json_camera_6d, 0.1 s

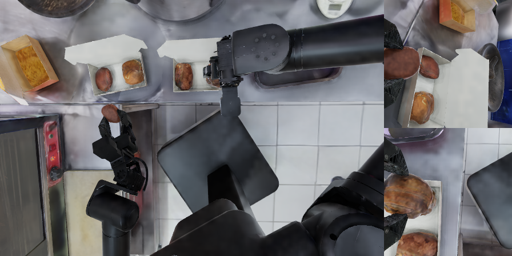R 95 -176 743, 5 -12 99, -100 7 6, 57. L -270 -47 777, -39 -76 52, 88 -47 -3, 40. Camera 875, -5 12 -99
{"right": {"position": [0.095, -0.176, 0.743], "rotation": [0.078, 0.990, 0.118, -0.996, 0.072, 0.060], "gripper": 0.057}, "left": {"position": [-0.270, -0.047, 0.777], "rotation": [-0.264, -0.448, -0.854, 0.883, -0.469, -0.027], "gripper": 0.040}}

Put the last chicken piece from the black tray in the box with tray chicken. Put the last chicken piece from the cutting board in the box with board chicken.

{"right": {"position": [0.055, -0.179, 0.749], "rotation": [0.066, 0.991, 0.119, -0.996, 0.060, 0.059], "gripper": 0.051}, "left": {"position": [-0.275, -0.113, 0.773], "rotation": [-0.213, -0.490, -0.845, 0.938, -0.346, -0.035], "gripper": 0.034}}
